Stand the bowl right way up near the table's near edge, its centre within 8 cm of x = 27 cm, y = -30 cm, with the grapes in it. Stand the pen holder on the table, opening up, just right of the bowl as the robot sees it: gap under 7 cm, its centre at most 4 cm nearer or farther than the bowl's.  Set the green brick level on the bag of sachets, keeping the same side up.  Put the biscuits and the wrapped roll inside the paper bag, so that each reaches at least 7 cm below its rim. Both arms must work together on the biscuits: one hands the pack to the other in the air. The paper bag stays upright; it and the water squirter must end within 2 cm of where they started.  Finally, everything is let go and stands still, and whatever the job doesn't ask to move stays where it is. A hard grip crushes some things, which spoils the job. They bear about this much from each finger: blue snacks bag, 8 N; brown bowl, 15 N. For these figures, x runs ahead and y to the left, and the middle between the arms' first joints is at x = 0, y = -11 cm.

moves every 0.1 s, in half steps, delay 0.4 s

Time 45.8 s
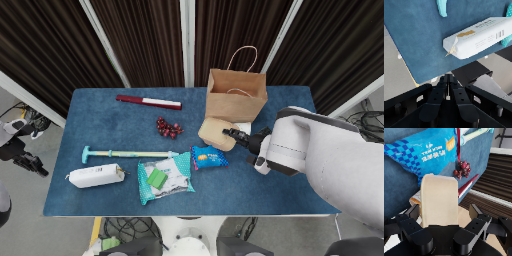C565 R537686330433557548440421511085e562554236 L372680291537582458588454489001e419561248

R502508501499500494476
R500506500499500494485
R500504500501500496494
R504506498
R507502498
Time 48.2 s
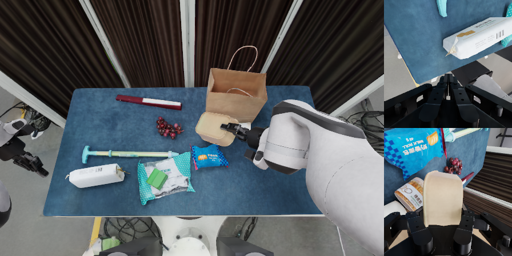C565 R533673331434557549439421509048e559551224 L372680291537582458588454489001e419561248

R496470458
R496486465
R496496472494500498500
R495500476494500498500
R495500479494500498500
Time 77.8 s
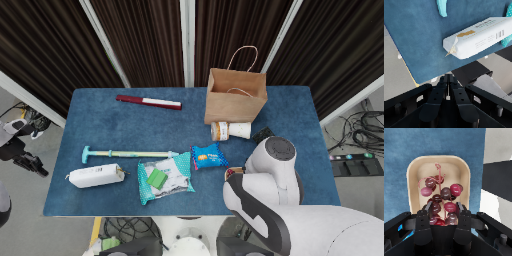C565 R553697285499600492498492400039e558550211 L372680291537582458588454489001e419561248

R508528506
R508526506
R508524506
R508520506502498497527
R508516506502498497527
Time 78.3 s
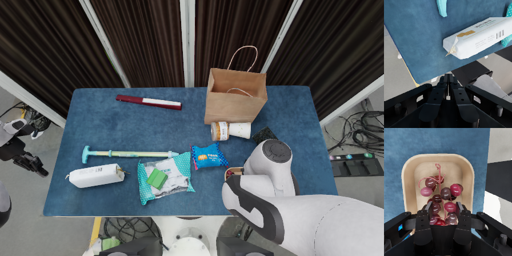C565 R553702285499600491498491400039e558550217 L372680291537582458588454489001e419561248

R508512506501498498525
R505510506501498498517
R507508508501498498508
R505508506
R504506505
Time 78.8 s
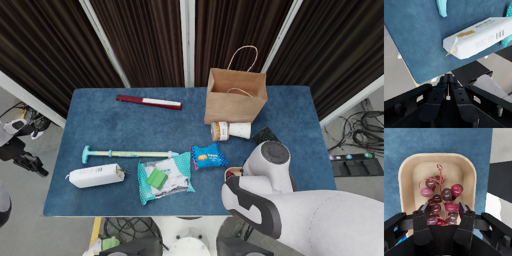C565 R553704285499600491498491400058e558550220 L372680291537582458588454489001e419561248

R500504503
hold
hold
hold
hold
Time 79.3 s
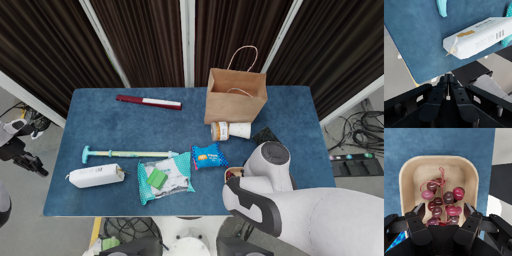C565 R554705285500600492499492400066e558551222 L372680291537582458588454489001e419561248

hold
hold
hold
hold
hold
R498492499
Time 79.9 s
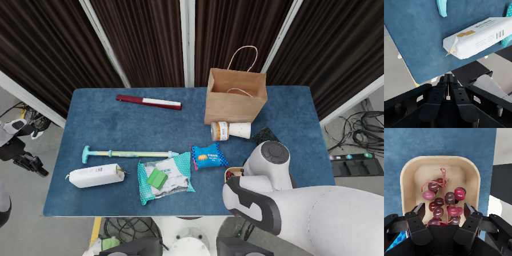C565 R554705286500600492499492400066e558551222 L372680291537582458588454489001e419561248

R498486499
R500468500
R501450498
R500420497
R501396496
R504380498503504500500
R506374499503506500500
R518394513503516500519
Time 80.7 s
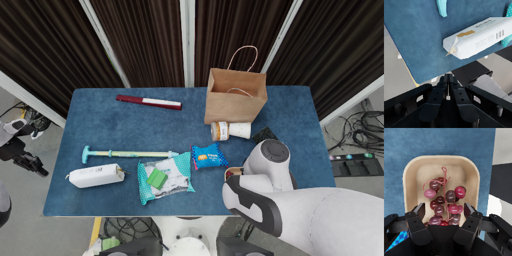C565 R554702286500600491499491400066e558550217 L372680291537582458588454489001e419561248

R530418527503526500519
R545452543503538500515
R557480557501546498507
R563496566498552499500
R563506573497554498500
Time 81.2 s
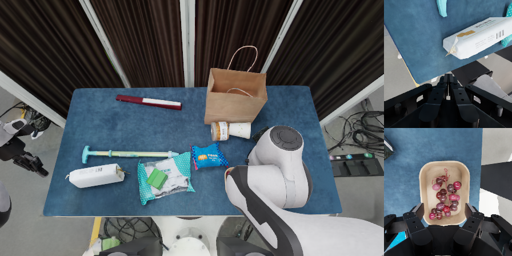C565 R555682291499600495490494401082e559550201 L372680291537582458588454489001e419561248

R562510581497554498500
R562512588498554499500
R561514589501554498500
R562512591501554498500
R560512587501552498500
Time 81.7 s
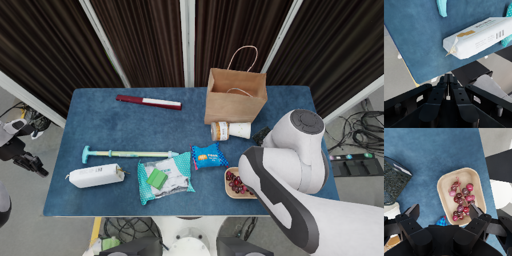C565 R564679301499600497461496408085e559550206 L372680291537582458588454489001e419561248

R555510580501548498500
R545508568501538498500
R537506557501532498500
R532504548501526498500
R529502541501522498500
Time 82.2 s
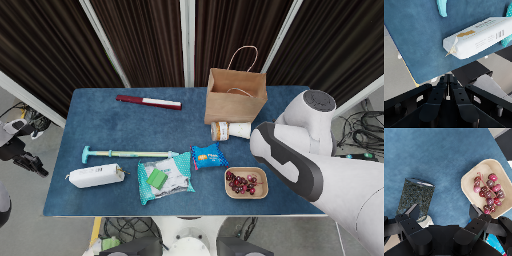C565 R574680316499600498432498426085e561551220 L372680291537582458588454489001e419561248

R526502536500518500500
R523500529502516501500
R519500524500514500500
R519500521500512500500
R516498522500512500500
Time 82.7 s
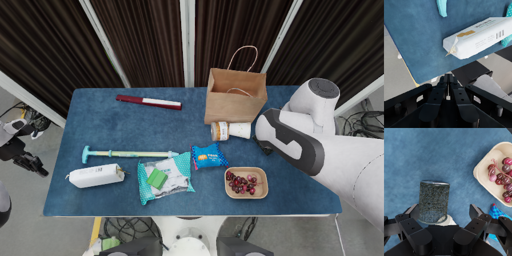C565 R579681324500600499421499439085e563552228 L372680291537582458588454489001e419561248

R517498520502510501500
R515498516500508500500
R513498512
R508498509
R508496506
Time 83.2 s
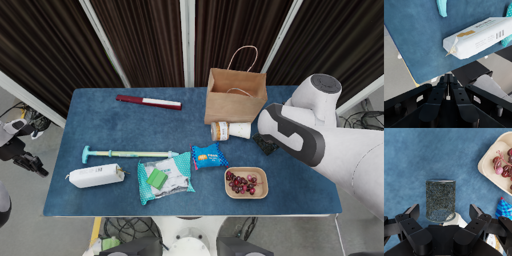C565 R582682327500600500416500446085e563553231 L372680291537582458588454489001e419561248

R508496503
R508496503
R506496502
R503498502
R500498500
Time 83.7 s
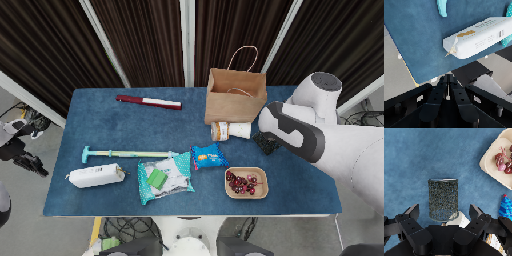C565 R582682329500600500415500448085e564553233 L372680291537582458588454489001e419561248

hold
R497500498
R497500498
hold
hold
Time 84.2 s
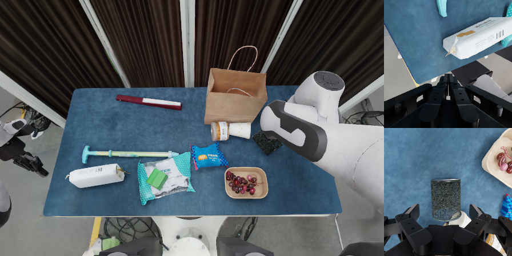C565 R584682329500600500414500448085e564553233 L372680291537582458588454489001e419561248

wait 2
R500500503496498502500
R500502507492498504500
R500508520480494510500
R500516530471492516500
R500522544463492520500
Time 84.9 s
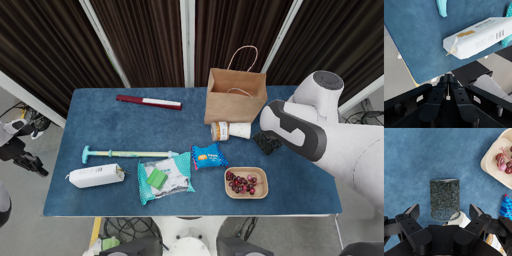C565 R583682329500600499415499448085e564554234 L372680291537582458588454489001e419561248

R500530554459492525500
R498536560457492525500
R495540561459492525500
R494536555467494521500
R493532550474494518500
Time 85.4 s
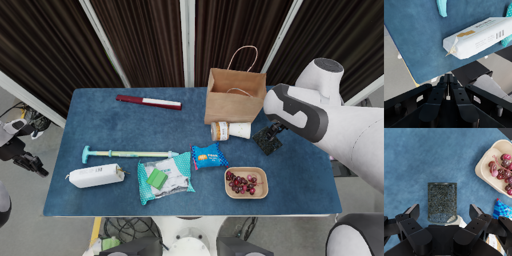C565 R584682330494598480418484446085e567558243 L372680291537582458588454489001e419561248

R492524541480496517500
R490516537482496514500
R492512534485498514500
R491508533488498513500
R490510530489498512500
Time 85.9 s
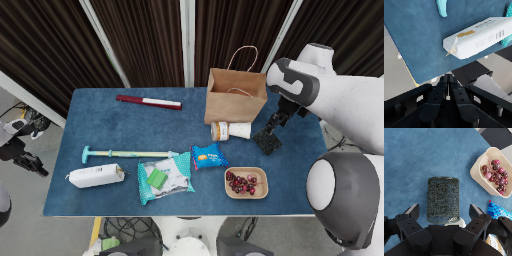C565 R585688336486590458423463448085e571570261 L372680291537582458588454489001e419561248

R490510530489498512500
R491506526493500510500
R491504523497500508500
R489500519500502507500
R489496515501502506500
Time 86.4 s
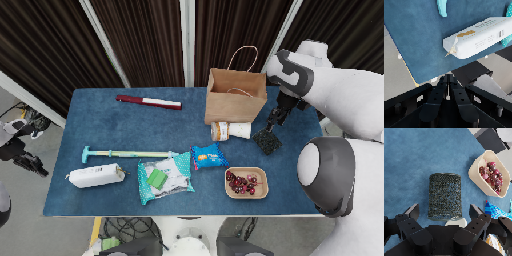C565 R585691339483584449426455450085e573578269 L372680291537582458588454489001e419561248

R488494513
R487494511
R488496509
R494498505
R496502502
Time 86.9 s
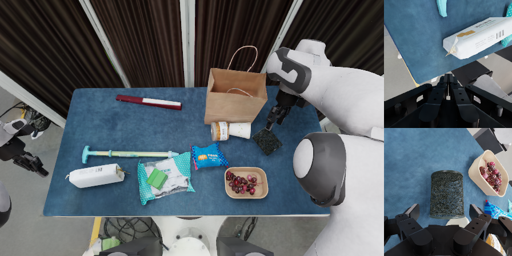C565 R585692341481583447427452451085e574582272 L372680291537582458588454489001e419561248

hold
hold
hold
hold
hold
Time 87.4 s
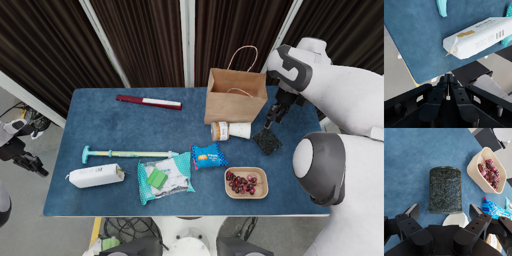C565 R584691342479583448427451451085e574582272 L372680291537582458588454489001e419561248

hold
R499506494
R495514489
R492532477
R487550463
R486556458
R488554459
R489544465
R491536471
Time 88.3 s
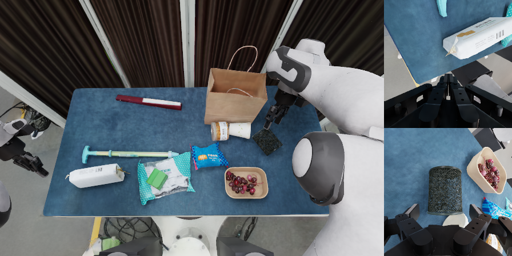C565 R583694341479582447428451452085e574582272 L372680291537582458588454489001e419561248

R492530474
R492528474
R492528474
R493528475
R494522478
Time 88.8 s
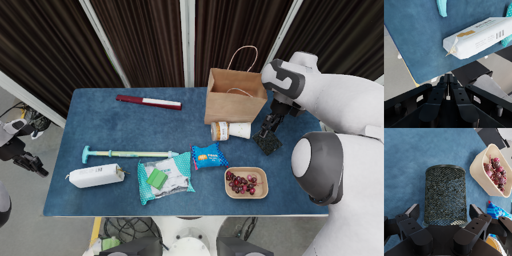C565 R581702335479582446428450452085e574583273 L372680291537582458588454489001e419561248

R496518482
R496516482
R496516482
R496516482504500498460
R496516482504500498460
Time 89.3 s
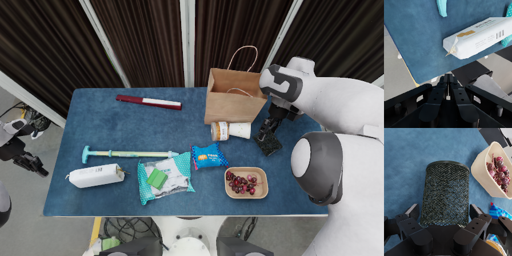C565 R580704334479582446428450452085e574582273 L372680291537582458588454489001e419561248

R496518482504500498460
R496518482504500498460
R497518483503500500460
R497518483
R497518483
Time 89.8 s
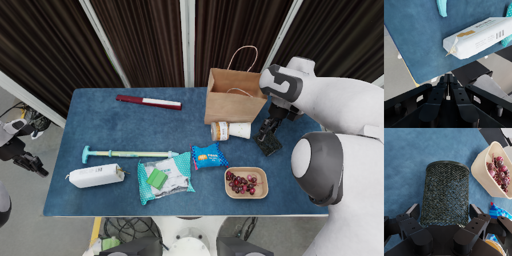C565 R580704334479582447428450452083e573582272 L372680291537582458588454489001e419561248

R497518483
R497518483
R501512481
R507506478
R517492470
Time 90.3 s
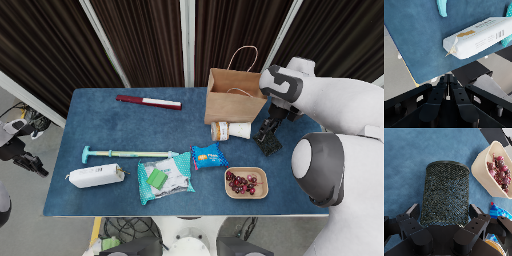C565 R580704334479582447427451452083e573582272 L372680291537582458588454489001e419561248

R527476463
R540456455
R550434450
R552416446
R553406442
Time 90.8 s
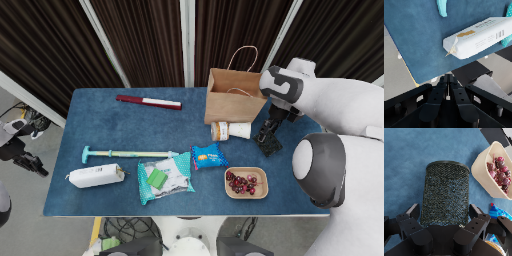C565 R581704332479582447428451451083e573580270 L372680291537582458588454489001e419561248

R541416444
R532430449
R520454460497496498490
R513470469495496496490
R509480474495496496490
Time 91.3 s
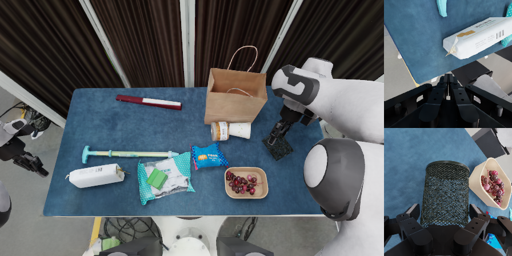C565 R589695326478583449427451452083e574574265 L372680291537582458588454489001e419561248

R508482479495496496490
R510482480495496496490
R509482482495496496490
R506482485
R503486490
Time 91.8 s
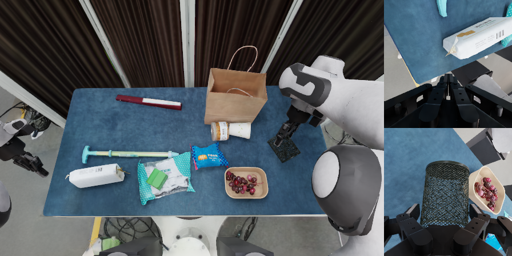C565 R591691324478583449428451451083e574570261 L372680291537582458588454489001e419561248

R502490494
R500496497
hold
R500504500
R499504502
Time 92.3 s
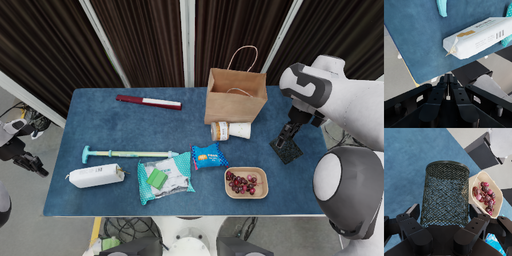C565 R592689321480583447428451451083e574570260 L372680291537582458588454489001e419561248

R500504503
R500504503
R500504503
R500504503
R500504503
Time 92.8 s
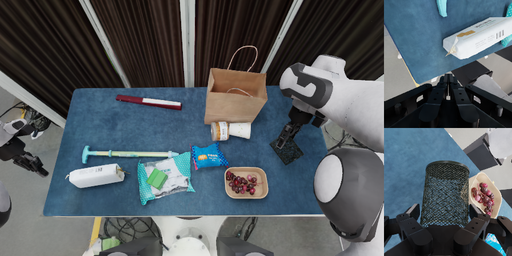C565 R592688321480582447428451451083e574569259 L372680291537582458588454489001e419561248

R500504503
R502502501502498504490
R503502500505496506490
R506500492510490517490
R508500486516482529490
R507496480520478537490
R507492478524476542490
R505488476527474545490
R502486477528474546490
R499486477528474546490
R498488476528474546490
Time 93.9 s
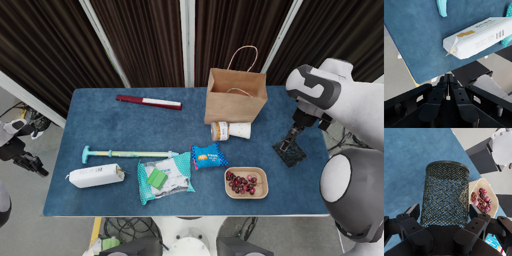C565 R595689318473582449441444442083e577569258 L372680291537582458588454489001e419561248

R498488476527474545490
R496486475526472546490
R495484474526472546490
R493484472526472546490
R490488473524474548490
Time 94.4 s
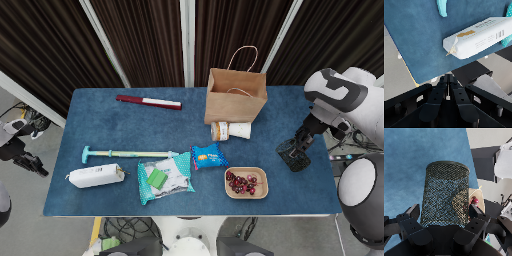C565 R598688313460579455468441426083e581567254 L372680291537582458588454489001e419561248

R490490473524474548490
R489494472524474548490
R487498473524474548490
R487504473524474548490
R485506474523474549490
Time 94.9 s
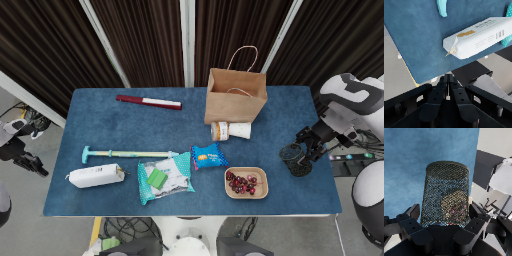C565 R599687307447573456497447415083e586568252 L372680291537582458588454489001e419561248

R485508474523474549490
R483508473523474549490
R483508475526474549490
R483508475526474549490
R485508477524476548490
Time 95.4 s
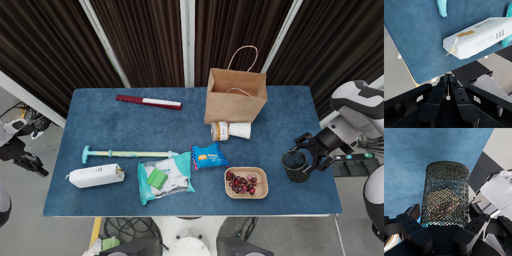C565 R598687300437563455524461411083e590569252 L372680291537582458588454489001e419561248

R485508479522478544490
R488506486517482537490
R492506491515484531490
R495504494514484528490
R498502493513484527490
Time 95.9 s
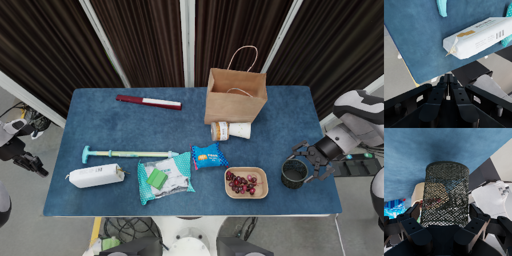C565 R596689293429551451547482413083e595572253 L372680291537582458588454489001e419561248

R500502493512486524490
R502502494511488523490
R504502495510488520490
R506502499507490515490
R505500504505492511490
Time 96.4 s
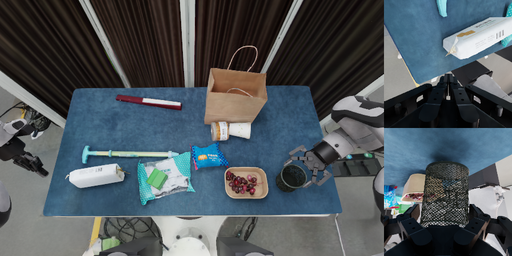C565 R594690289426544449556496417083e598575254 L372680291537582458588454489001e419561248

R505500506504496508490
R506498509502496507490
R506498509502496507490
R506498509502496507490
R505500506502498504490
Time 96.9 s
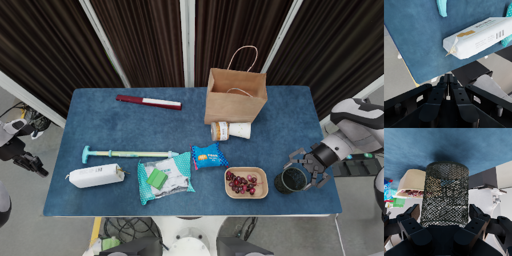C565 R594691287426541447559502419083e599576254 L372680291537582458588454489001e419561248

R504502505
hold
hold
hold
hold
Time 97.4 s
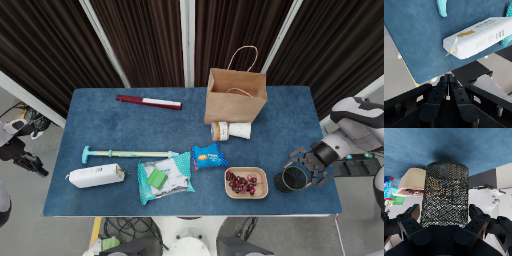C565 R594691288426540447560504420083e600577255 L372680291537582458588454489001e419561248

hold
R500506497
R501514498
R501526498
R500538500
R502540501
R502538504
R502528504503500500514
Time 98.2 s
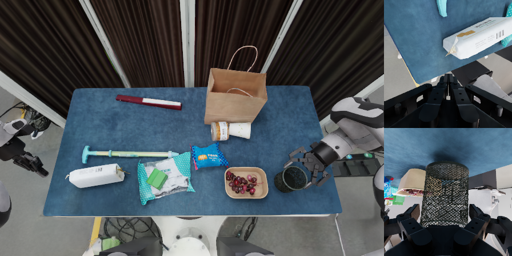C565 R594692288426540446560504420083e601579255 L372680291537582458588454489001e419561248

R504520505
R504514505
R504512505
R504510505
R502510504
